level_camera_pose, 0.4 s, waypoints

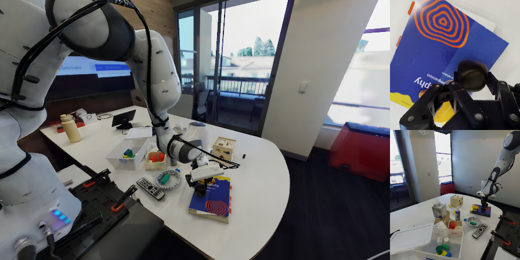R 23 554 483, 4 100 -5, -97 3 -26, 50. Camera 643, 0 43 90, 100 1 0
R506638371504600495403503474050

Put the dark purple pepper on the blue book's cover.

R507640370503600497404502472010
